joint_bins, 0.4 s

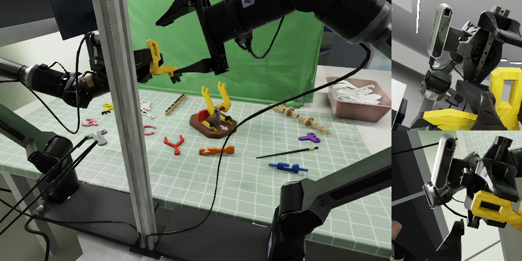R joints 88 51 -77 -4 55 104, 25 -40 422, 5 90 -44, -23 -42 -88, 80. L joints -68 51 -25 29 -54 -60, 30 9 398, -4 -89 46, -87 26 43, 26. Camera -390 -207 531, 81 25 -54, 29 -96 0

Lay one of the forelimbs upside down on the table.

129 132 131 126 122 130 205 128 128 128 128 128 128 0
